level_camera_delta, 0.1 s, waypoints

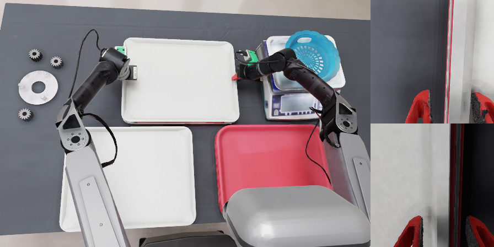R 327 946 460, -34 93 13, 94 34 2, 24. L -114 946 445, -1 96 27, 100 0 4, 24. Camera 1010, 12 95 28, 99 -13 0

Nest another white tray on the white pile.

R499501500500500500501 L501500500501500499501
